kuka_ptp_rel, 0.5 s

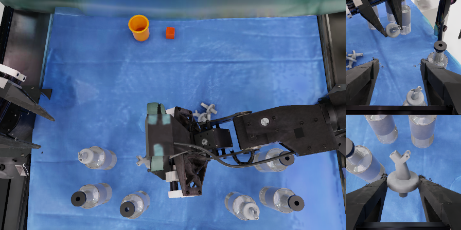R joints 10 11 10 3 23 7, -114 61 199, -15 72 -68, 99 9 -12, 30. L joints -9 -68 60 -23 28 27, -75 236 298, -32 -89 -33, -93 36 -6, 42. Camera -142 5 680, 24 4 -97, 1 -100 -4

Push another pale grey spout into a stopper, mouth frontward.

R: PTP_REL {A1 3.18, A2 3.95, A3 3.76, A4 -1.90, A5 -26.67, A6 -1.86}
R: GRIP(0.0)
L: GRIP(43.0)
